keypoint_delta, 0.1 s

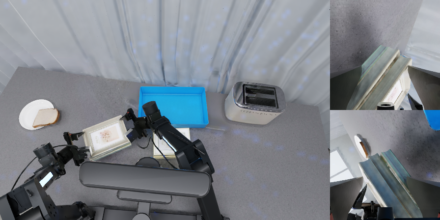R -177 854 341, -85 51 11, 41 79 -46, 72. L -367 869 267, 33 58 74, -9 -77 64, 73. Camera 1000, 1 90 44, 100 -2 0

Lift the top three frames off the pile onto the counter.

R449519485491484456488480466 L506514494533476491540473504
